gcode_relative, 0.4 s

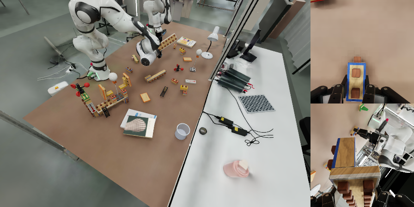R 415 -136 240, -14 98 -16, -63 4 77, 64. L 240 283 24, 24 1 -97, 3 -100 0, 32. Camera 865 -1173 860, -23 55 -80, 89 46 6

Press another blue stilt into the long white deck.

T1 G91 G1 X-0.3 Y0.4 Z0.0 A0.0 B0.0 C0.0 S23.5
T2 G91 G1 X-0.5 Y0.1 Z24.0 A-0.1 B0.1 C-0.1 S0.0
